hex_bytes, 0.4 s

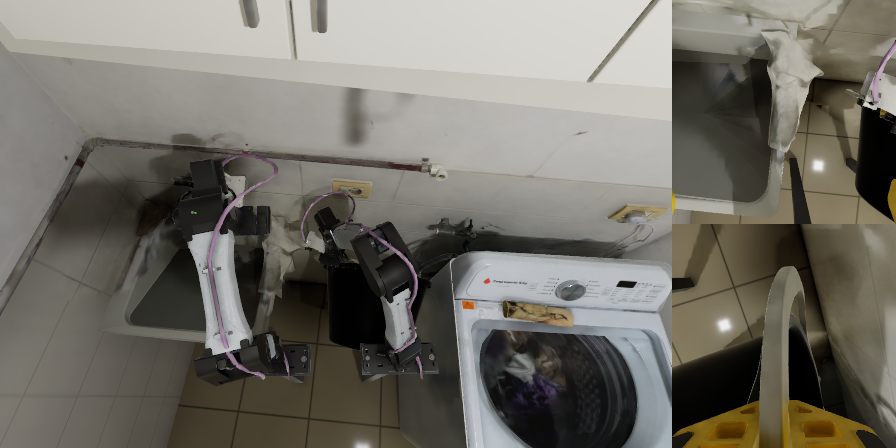R -1 1030 420, -14 98 12, 35 -6 93, 8. L -209 683 366, -1 90 44, 100 -1 3, 94. Camera 988, 2 88 47, 100 -2 0

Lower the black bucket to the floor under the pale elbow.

7FD8258868067C07FFFFF800800800800800800000
